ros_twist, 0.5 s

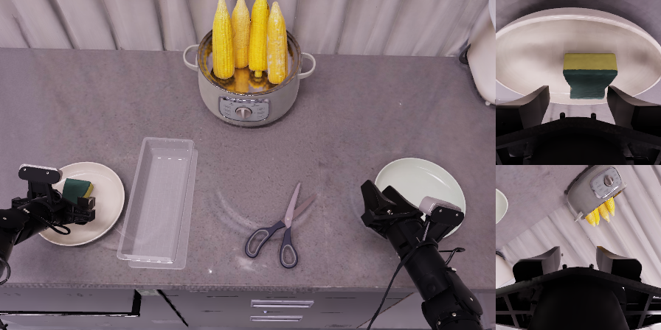R 336 -246 191, 94 27 -20, -11 81 57, 52. L 383 358 46, 63 -13 -77, 18 98 -2, 75. Camera 16 -8 856, 49 -1 -87, 0 -100 1

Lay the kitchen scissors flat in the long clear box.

right_twist: {linear: {x: 0.001, y: 0.000, z: 0.000}, angular: {x: -0.01, y: 0.00, z: 0.00}}
right_gripper: {position: 0.052}
left_twist: {linear: {x: 0.000, y: 0.000, z: 0.023}, angular: {x: 0.00, y: 0.00, z: 0.00}}
left_gripper: {position: 0.076}
